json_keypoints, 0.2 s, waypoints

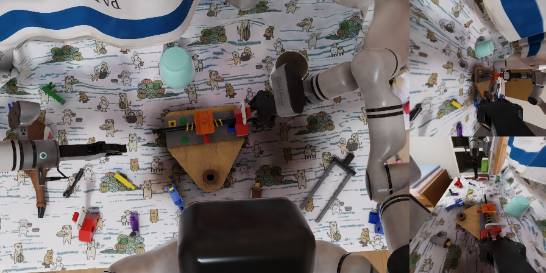R 329 -94 102, -4 61 -79, 100 6 0, 20. L 258 211 148, 10 -79 -60, 4 -60 80, 20. Camera 109 28 964, 20 -1 -98, -7 -100 0
{"right": {"points": [333.2, -166.7, 197.3, 309.1, -94.9, 102.1, 348.7, -92.5, 102.1]}, "left": {"points": [246.0, 306.1, 220.6, 258.8, 199.1, 164.0, 257.1, 223.4, 132.0]}}

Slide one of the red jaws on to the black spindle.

{"right": {"points": [333.2, -162.8, 197.1, 318.9, -90.4, 102.0, 338.9, -89.2, 102.0]}, "left": {"points": [246.0, 306.1, 220.5, 258.8, 199.2, 163.9, 257.0, 223.1, 132.2]}}
